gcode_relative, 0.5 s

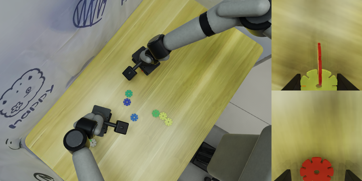R 436 -159 27, 3 9 -100, 96 -28 0, 47. L 452 125 53, -9 -5 -100, -26 96 -2, 31. Camera 330 91 875, 10 -17 -98, -86 -52 0

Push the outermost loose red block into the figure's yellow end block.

T1 G91 G1 X-0.1 Y-0.1 Z-0.4 A0.0 B0.0 C0.0 S47.5
T2 G91 G1 X-0.1 Y1.7 Z-11.1 A0.8 B0.2 C-0.2 S0.0
